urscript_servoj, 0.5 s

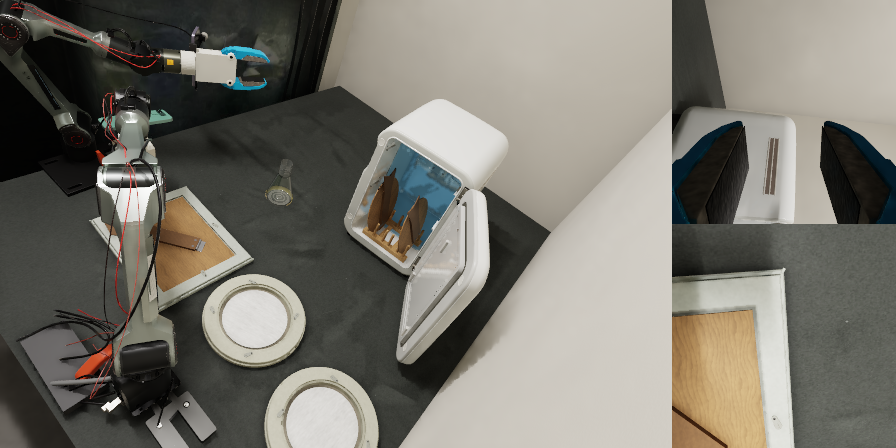R joints 61 122 -110 5 66 113, 101 125 63, 6 15 -99, 98 17 8, 23. L joints 61 66 -43 9 -20 31, 460 253 322, 97 -23 2, 1 12 99, 49. Camera -44 -707 863, 52 50 -69, 83 -50 27
servoj([1.0670, 2.1206, -1.9134, 0.0801, 1.1581, 1.9684]) # right
rq_move(218) # right
servoj([1.0630, 1.1537, -0.7487, 0.1513, -0.3500, 0.5414]) # left
rq_move(175) # left

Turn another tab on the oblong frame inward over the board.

servoj([1.0623, 2.1792, -1.9318, 0.0710, 1.1409, 2.0186]) # right
rq_move(174) # left
